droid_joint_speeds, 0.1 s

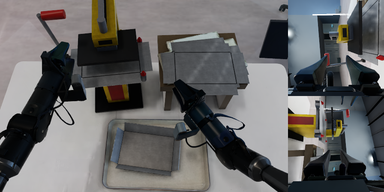R joints 33 85 -37 -4 -48 -87, 354 -64 286, 80 59 7, -5 -5 100, 28. L joints -11 69 -52 3 -9 89, 397 233 374, 98 -18 -7, -6 4 -100, 54. Camera -3 2 878, 49 4 -87, 3 -100 -3

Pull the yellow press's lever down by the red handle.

[-1.05, -0.42, 0.30, -1.21, -0.10, 0.90, 0.72, 0.19, 0.65, -1.41, 0.27, 1.14, -0.46, 0.45]
